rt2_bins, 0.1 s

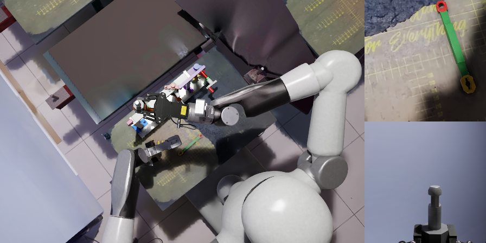R 490 82 447, 69 67 26, 70 -72 0, 28. L 383 159 2, -7 -27 -96, -97 25 0, 26. Camera 329 67 1302, 6 -5 -100, -63 -77 0

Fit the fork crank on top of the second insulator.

0 128 128 128 128 128 128 255 128 127 126 128 128 128 157
